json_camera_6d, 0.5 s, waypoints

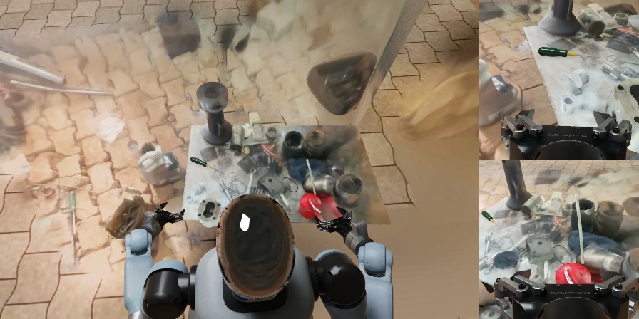R 343 208 1168, -28 -34 90, 94 -28 18, 104. L -297 217 1354, 29 -32 90, 94 29 -20, 91. Camera 1370, -2 -51 -86
{"right": {"position": [0.343, 0.208, 1.168], "rotation": [-0.191, -0.897, -0.398, 0.942, -0.281, 0.182], "gripper": 0.104}, "left": {"position": [-0.297, 0.217, 1.354], "rotation": [0.204, -0.901, -0.384, 0.935, 0.295, -0.195], "gripper": 0.091}}

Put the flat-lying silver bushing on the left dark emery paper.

{"right": {"position": [0.343, 0.208, 1.168], "rotation": [-0.191, -0.897, -0.398, 0.942, -0.281, 0.182], "gripper": 0.104}, "left": {"position": [-0.279, 0.205, 1.406], "rotation": [0.392, -0.850, -0.353, 0.808, 0.501, -0.310], "gripper": 0.061}}
